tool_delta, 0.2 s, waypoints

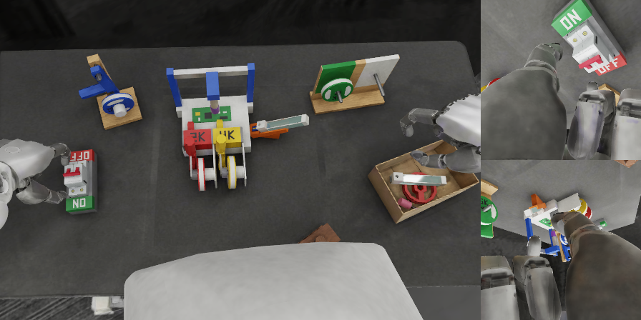R 289 615 276, -40 91 14, 26 25 -93, 25, tips -40 -76 199, -36 -108 196, -16 -72 106, 1 -77 95, 21 -84 84. L -343 722 248, 1 100 0, -12 0 99, 54, tips -50 65 201, -49 129 201, -17 71 106, 1 78 96, 18 81 87. Camera 840, 0 93 37, 100 0 0

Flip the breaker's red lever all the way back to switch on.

R500500500500500500503t500499500i500501500l500500500 L489498476494492507502t500500500i500499500r500500500
